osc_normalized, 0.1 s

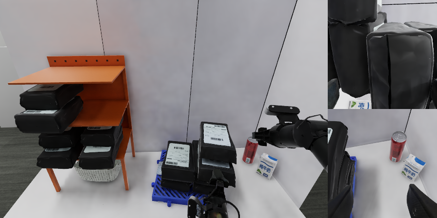R 357 -381 340, 77 -16 -62, -20 -98 1, 55. L 315 -206 176, 97 -22 -9, 8 -5 100, 99. Camera -90 -22 683, 89 -2 -45, -3 -100 -1

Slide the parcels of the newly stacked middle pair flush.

[0.000, 0.000, 0.000, 0.000, 0.000, 0.000, -0.10, -0.019, 0.002, 0.000, 0.000, 0.011, -0.002, -0.99]
